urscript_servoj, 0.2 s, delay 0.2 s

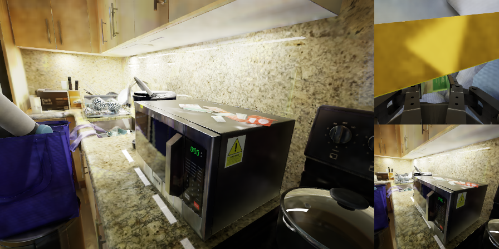R joints -134 -40 88 -118 -84 115, 307 538 -113, -31 -17 -94, -88 -31 35, 34. Camera 325 -457 403, 71 65 -27, 69 -73 5
servoj([-2.3463, -0.6971, 1.5354, -2.0578, -1.4723, 2.0006])
rq_move(152)

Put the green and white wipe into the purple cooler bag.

servoj([-2.3464, -0.6920, 1.5347, -2.0561, -1.4719, 2.0015])
rq_move(254)
